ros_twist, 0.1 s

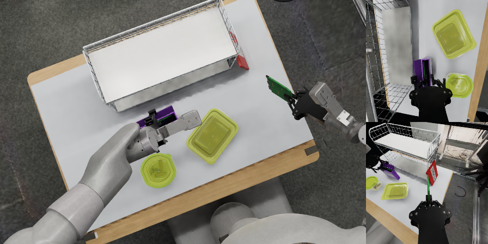R 324 -248 190, 72 40 -57, 48 -88 0, 4. L 386 118 111, 16 -23 -96, -99 -5 -16, 13. Camera 285 88 1378, 7 -3 -100, -38 -92 0

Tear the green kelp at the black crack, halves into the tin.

right_twist: {linear: {x: 0.000, y: 0.000, z: 0.000}, angular: {x: 0.00, y: 0.00, z: 0.00}}
right_gripper: {position: 0.000}
left_twist: {linear: {x: 0.002, y: 0.005, z: 0.061}, angular: {x: 0.00, y: 0.00, z: 0.00}}
left_gripper: {position: 0.012}
